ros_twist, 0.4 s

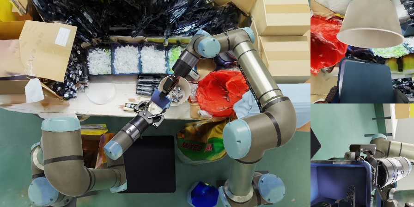R 399 -30 258, -72 58 -38, -29 25 92, 29. L 374 -13 196, 72 -64 -26, 65 76 -6, 70. Camera 22 8 1396, 29 0 -96, -1 -100 0

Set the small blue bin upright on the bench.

right_twist: {linear: {x: -0.007, y: 0.005, z: -0.002}, angular: {x: 0.00, y: 0.00, z: 0.00}}
right_gripper: {position: 0.030}
left_twist: {linear: {x: 0.000, y: 0.000, z: 0.000}, angular: {x: 0.00, y: 0.00, z: 0.00}}
left_gripper: {position: 0.030}
